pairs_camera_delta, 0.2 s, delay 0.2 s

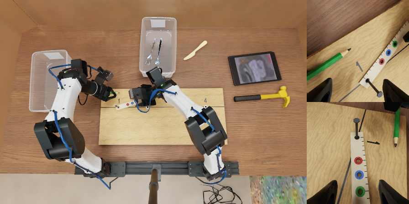R -83 -7 869, -72 31 63, -25 -95 18, 50. L -210 -42 853, 49 16 86, 78 37 -51, 58. Camera 919, -2 -20 -98

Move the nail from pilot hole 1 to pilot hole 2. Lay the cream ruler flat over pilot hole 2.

R: position x=-6 y=-1 z=+0 rotation rx=-1.0 ry=-2.0 rz=-0.9 grip=+1 | L: position x=+16 y=+31 z=-27 rotation rx=-17.6 ry=-21.1 rz=-48.5 grip=+1
